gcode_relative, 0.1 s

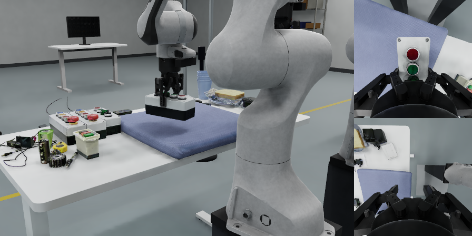R 335 -254 315, 0 -1 -100, -100 -2 0, 85. L 530 78 140, 0 0 -100, -28 96 0, 67. Camera -409 811 425, 75 -61 -28, -63 -78 0

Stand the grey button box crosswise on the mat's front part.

T2 G91 G1 X0.0 Y0.0 Z0.0 A0.0 B0.0 C0.0 S27.4
